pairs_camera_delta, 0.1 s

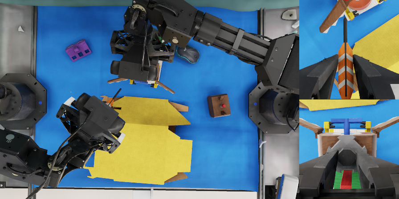R -17 -101 523, -3 35 94, -99 -16 3, 20. L -115 23 496, 22 -48 85, 79 60 14, 17. Camera 722, 0 -2 -100

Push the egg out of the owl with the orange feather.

R: position x=+4 y=-5 z=-14 rotation rx=+0.1 ry=-1.5 rz=+0.6 grip=-20 | L: position x=+20 y=+2 z=+28 rotation rx=+5.4 ry=+3.9 rz=-9.0 grip=-17
